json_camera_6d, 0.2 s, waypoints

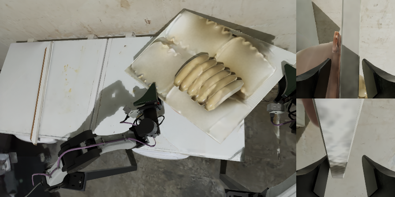R 493 -98 692, -61 -71 35, -27 -22 -94, 58. L 26 -41 816, -15 -93 33, -28 -28 -92, 57. Camera 928, -24 -29 -93
{"right": {"position": [0.493, -0.098, 0.692], "rotation": [-0.744, 0.666, 0.060, -0.275, -0.223, -0.935], "gripper": 0.058}, "left": {"position": [0.026, -0.041, 0.816], "rotation": [-0.948, 0.234, 0.216, -0.279, -0.280, -0.919], "gripper": 0.057}}

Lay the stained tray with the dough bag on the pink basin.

{"right": {"position": [0.482, -0.091, 0.711], "rotation": [-0.736, 0.677, -0.034, -0.233, -0.300, -0.925], "gripper": 0.057}, "left": {"position": [0.022, -0.046, 0.823], "rotation": [-0.960, 0.229, 0.159, -0.224, -0.295, -0.929], "gripper": 0.057}}
